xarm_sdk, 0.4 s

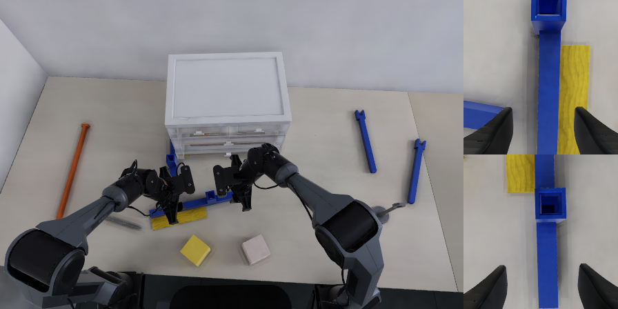R 277 8 85, -9 34 -94, 97 26 0, 55. L 244 161 79, 8 -24 -97, -95 -30 -1, 47. Camera 10 -6 937, 41 2 -91, 5 -100 0
right.set_servo_cartesian([276.6, 7.9, 85.4, -179.9, -20.7, 105.0])
right.set_gripper_position(477)
left.set_servo_cartesian([243.8, 161.3, 78.8, -179.6, -14.7, -72.4])
left.set_gripper_position(405)

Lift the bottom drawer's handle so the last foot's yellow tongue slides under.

right.set_servo_cartesian([278.8, 12.0, 81.3, -180.3, -19.9, 105.4])
right.set_gripper_position(479)
left.set_servo_cartesian([240.4, 179.8, 90.6, -179.3, -14.3, -74.1])
left.set_gripper_position(417)
